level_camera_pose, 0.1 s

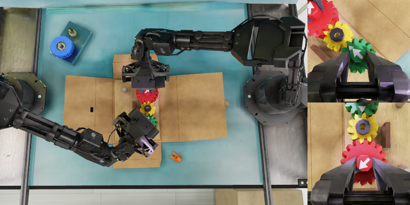R -21 743 177, 2 87 -50, -100 1 -2, 24. L -20 741 59, 44 76 47, 72 1 -70, 24. Camera 823, 0 98 18, 100 0 0
R495686294502587450400501498024 L495685265544576547572501430024

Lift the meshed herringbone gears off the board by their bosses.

R494684295501587450400500498000 L495683264546576546572499430000
